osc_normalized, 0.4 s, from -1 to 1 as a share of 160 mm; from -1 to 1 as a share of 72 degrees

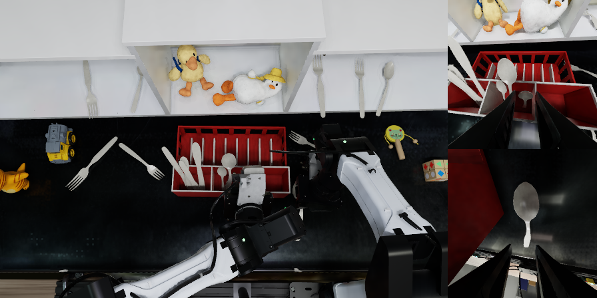R 218 -193 56, -31 20 -93, -12 -98 -17, 34. L 273 -37 129, 81 6 -58, 2 -100 -7, 29. Camera 147 -3 848, 27 2 -96, 0 -100 -2

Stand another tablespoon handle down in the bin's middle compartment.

[0.022, 0.002, -0.087, -0.003, -0.038, -0.006, 0.28, -0.126, 0.022, 0.233, -0.003, 0.005, 0.000, 0.16]
